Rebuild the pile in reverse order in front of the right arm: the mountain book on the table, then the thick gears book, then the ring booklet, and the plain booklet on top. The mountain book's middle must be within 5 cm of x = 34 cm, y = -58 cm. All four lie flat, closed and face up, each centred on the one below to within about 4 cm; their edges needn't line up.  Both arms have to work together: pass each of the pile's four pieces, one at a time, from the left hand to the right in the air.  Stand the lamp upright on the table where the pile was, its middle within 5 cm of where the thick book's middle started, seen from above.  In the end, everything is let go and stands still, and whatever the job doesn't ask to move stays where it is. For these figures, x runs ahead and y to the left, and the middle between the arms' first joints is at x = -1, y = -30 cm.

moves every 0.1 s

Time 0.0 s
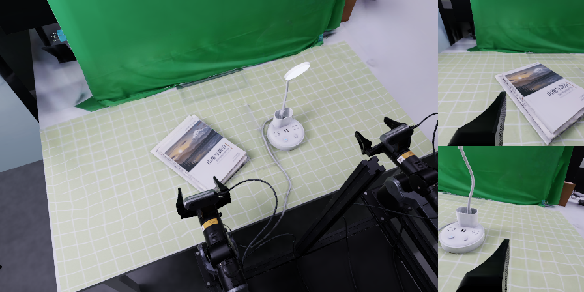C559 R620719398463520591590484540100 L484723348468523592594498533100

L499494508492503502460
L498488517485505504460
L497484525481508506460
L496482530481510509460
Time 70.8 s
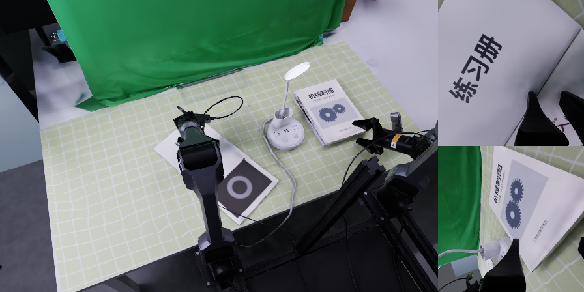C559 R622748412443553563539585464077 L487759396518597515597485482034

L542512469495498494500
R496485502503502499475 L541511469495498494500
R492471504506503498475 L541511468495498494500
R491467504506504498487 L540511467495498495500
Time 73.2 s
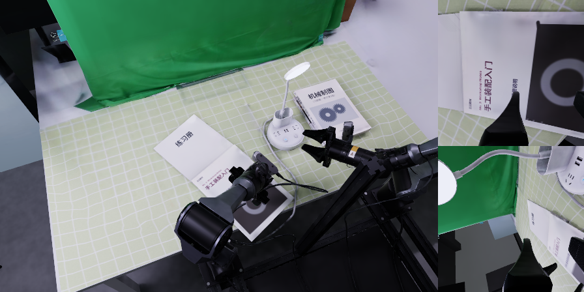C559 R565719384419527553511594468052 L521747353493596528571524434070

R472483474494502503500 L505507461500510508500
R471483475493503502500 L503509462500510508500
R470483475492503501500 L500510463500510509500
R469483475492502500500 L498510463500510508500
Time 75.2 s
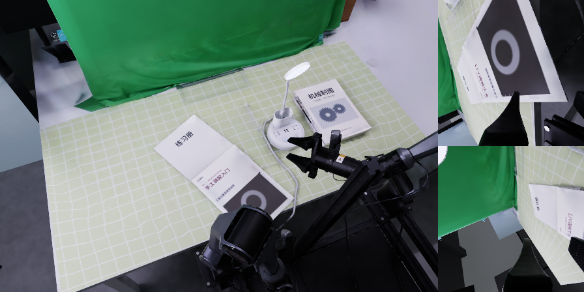C559 R551711372421530553506590458052 L526756321481568571515573434070

L487510502511497505500
L488510502511497505500
L488507502507497504500
L488504502504497503500
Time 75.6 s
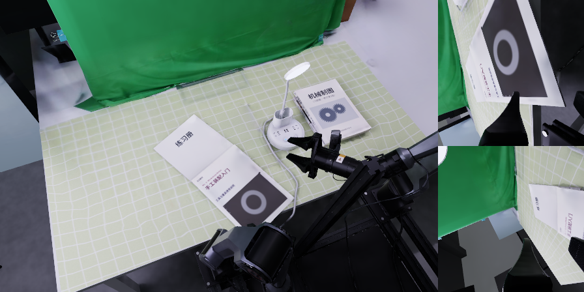C559 R551711372421530553506590458052 L525759321480560578513580442070

L488502502502497503500
L488501502502497503500
L487501502502497504500
L487501502502497504500
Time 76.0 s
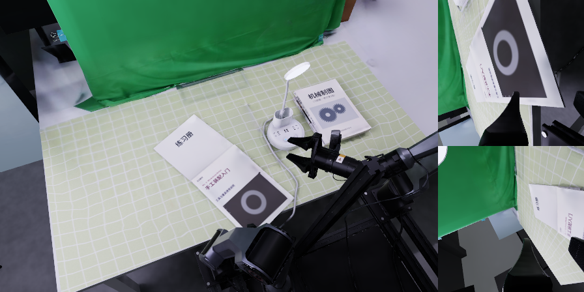C559 R551711372421530553506590458052 L526759321480559578513581442070

L487501502502497504500
L487501502501497503500
L487501502501497503500
L487501502501496503500
L487500502502496503500
L487500502502497503500
L487500502502497503500
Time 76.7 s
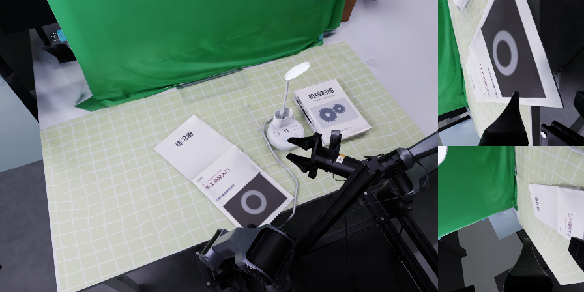C559 R551711372421530553506590458052 L526760321480559578514580442070

L487500503502497504500
L487500503502496504500
L487500503502496504500
L485501514507497506500
L482502526512498507500
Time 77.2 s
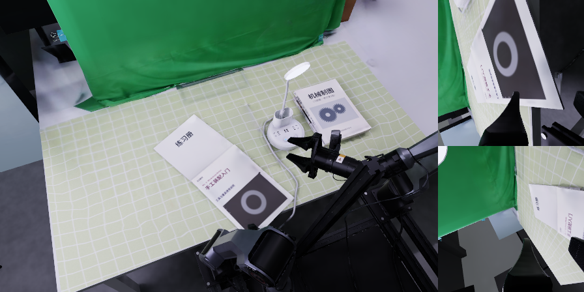C559 R551711372421530553506590458052 L526760321480558579513581443070

L485503531514499506500
L488502532513500505500
L488498521509499504479
L486494510505498504479
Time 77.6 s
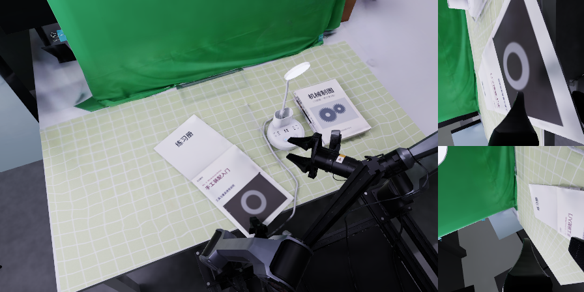C559 R551711372421530553506590458052 L528761329483548586509587452056

L484489502504497504462
L484485499503496505471
L481481505504496505483
L478479513504495505500
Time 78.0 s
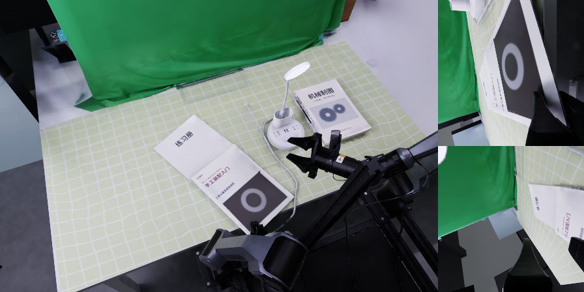C559 R551711372421530553506590458052 L528759328484549586509587452022

L473475524504495505495
L469470533504496505500
L467467539497497505500
L467467541490497504500
